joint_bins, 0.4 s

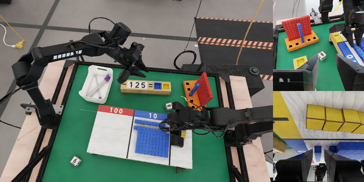R joints 2 78 40 -8 3 3, 3 -99 105, 4 69 -72, -100 5 -1, 23. L joints 37 103 89 -29 45 34, 181 11 247, -26 -83 -49, -95 30 0, 25. Camera -198 21 824, 45 3 -89, 9 -100 2

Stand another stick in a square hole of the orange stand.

128 128 128 127 128 128 74 128 128 128 128 128 128 84
